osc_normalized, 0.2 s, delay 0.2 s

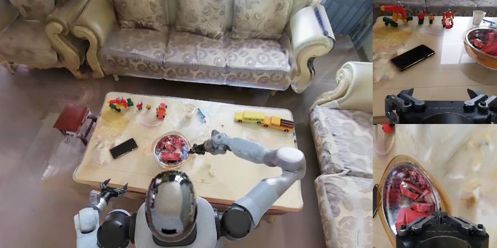R 468 -73 74, 17 58 -79, -22 -76 -61, 2. L 287 322 120, 76 -23 -60, -26 -96 4, 103. Camera -102 -27 1331, 53 -3 -85, -3 -100 1

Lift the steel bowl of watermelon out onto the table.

[-0.010, -0.021, 0.226, 0.004, 0.005, -0.002, 1.00, 0.000, 0.000, 0.000, 0.000, 0.000, 0.000, -1.00]
